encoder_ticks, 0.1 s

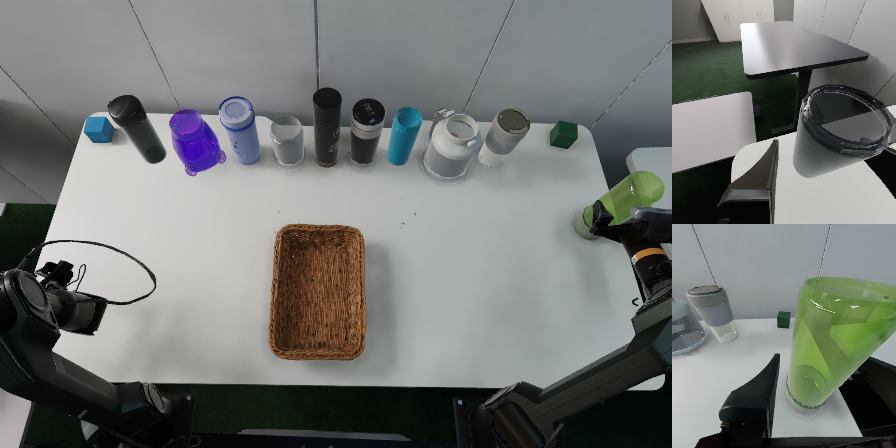R joints -54 127 -71 -66 -52 34, 423 -641 131, 94 -11 -33, -11 -99 0, 97. L joints 33 105 -22 -46 -51 8, 206 593 110, 24 83 -51, 96 -28 -1, 97. Camera 5 1 923, 42 -2 -91, 1 -100 2
1430,3497,1242,1294,1461,2438,97,2423,3237,1800,1526,1464,2135,97

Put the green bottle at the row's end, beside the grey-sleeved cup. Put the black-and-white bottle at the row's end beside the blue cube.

1443,3506,1229,1307,1474,2440,98,2433,3252,1785,1546,1461,2120,98
